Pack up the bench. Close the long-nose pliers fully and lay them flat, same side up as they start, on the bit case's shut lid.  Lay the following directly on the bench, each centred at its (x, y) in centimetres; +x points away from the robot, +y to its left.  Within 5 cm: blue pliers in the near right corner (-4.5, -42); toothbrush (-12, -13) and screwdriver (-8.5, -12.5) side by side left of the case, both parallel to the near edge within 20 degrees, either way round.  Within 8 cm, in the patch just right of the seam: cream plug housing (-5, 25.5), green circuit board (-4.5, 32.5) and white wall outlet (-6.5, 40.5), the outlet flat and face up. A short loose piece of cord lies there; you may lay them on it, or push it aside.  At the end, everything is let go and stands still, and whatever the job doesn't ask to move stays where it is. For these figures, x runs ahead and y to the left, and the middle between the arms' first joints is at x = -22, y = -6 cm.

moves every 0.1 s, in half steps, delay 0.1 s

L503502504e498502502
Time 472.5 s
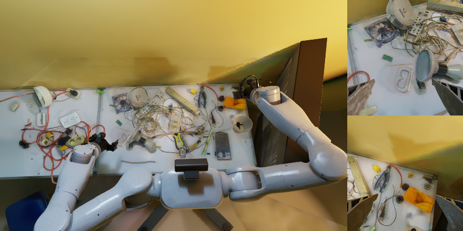C572 R583756367484582554596501528082e621677264 L410787312520582553593501464083e404686217

L512506516503498496500e491510509
L526510534507496491500e482520518
L542516550508494487500e474532529
L555524560508490483500e467544538
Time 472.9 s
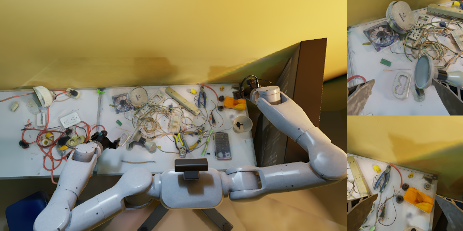C572 R583756367484582554596501528082e621677264 L413788316522580556594498466083e401688219

L570528570509490481500e465554550
L581532573507488479500e464562562
L595536575503486476500e466568572
L608542569499486476500e471572585
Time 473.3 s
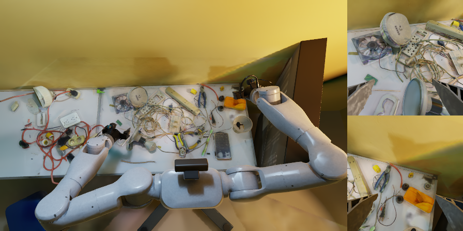C572 R583756367484582554596501528082e621677264 L426794330526573563596487475083e395699230

L621546560495488477500e480576594
L633550548487488478500e488578603
L643552533483490480500e500578611
L651554514478492485500e513574615
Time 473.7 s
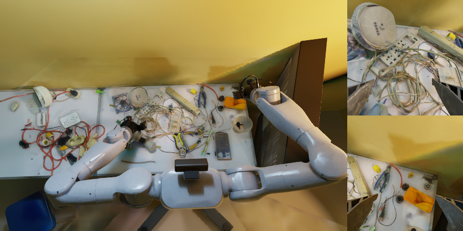C572 R583756367484582554596501528082e621677264 L449804341530573561595471488083e392713248

L655558490471496490500e527570619
L655552470469502494500e541562620
L648548451467506502500e551554616
L634542431467510508500e562548613
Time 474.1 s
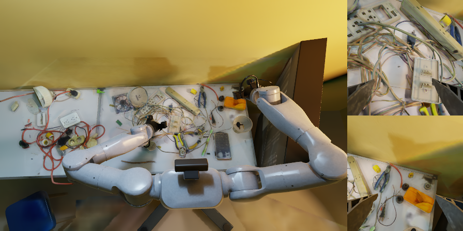C572 R583756367484582554596501528082e621677264 L478815338531583546594465500083e397727271

L624534415466514512500e571538606
L601528406467516518500e578532597
L583520404471520522500e581524587
L565512406475522523500e581518575
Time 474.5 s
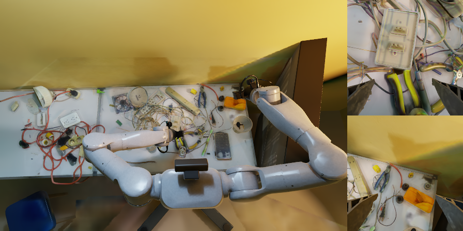C572 R583756367484582554596501528082e621677264 L499823320524595521597475500083e411734291

L546506411479520523500e578512565
L529500421483520524500e574506554
L517498434487520522500e565504543
L511496449491516519500e554502533
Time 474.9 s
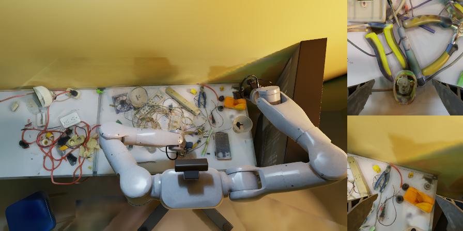C572 R583756367484582554596501528082e621677264 L507824302509600504599492489083e425737303

L505496462494512515500e541500524
L503496480497506508500e524500513
L501500494e509500505
hold
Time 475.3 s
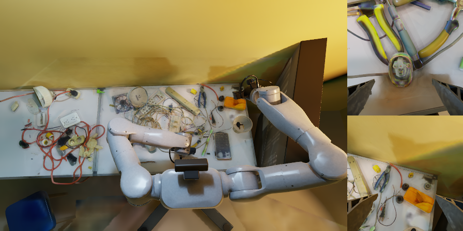C572 R583756367484582554596501528082e621677264 L508823296501600500598499483083e432737307

hold
hold
hold
L497504504500508500474
L497508506500514500474
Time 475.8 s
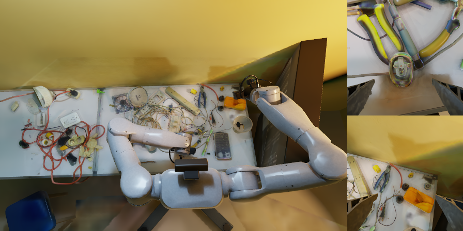C572 R583756367484582554596501528082e621677264 L508823296501600500598499481077e432736307

L495510507502514502484
L495510507502514500500e512474516
L497518506500510500500e514478514
L495526507
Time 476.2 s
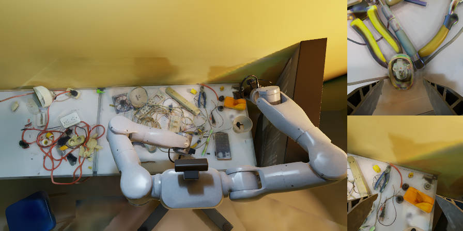C572 R583756367484582554596501528082e621677264 L507825296501600500596499472057e434735309

L500532502
L501532496
L499524494
L499514496
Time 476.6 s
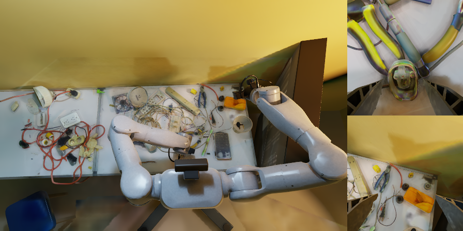C572 R583756367484582554596501528082e621677264 L507831298500600501596500471057e435735309

L501510496
L500506498500500500460
L501504496498500500460e503494504
L500502498498500500460
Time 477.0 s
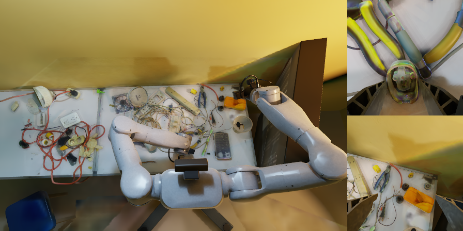C572 R583756367484582554596501528082e621677264 L507832297500600500596500471043e436736309

L500502500500500500460
L498502500500500500460
L498492500
L500482500
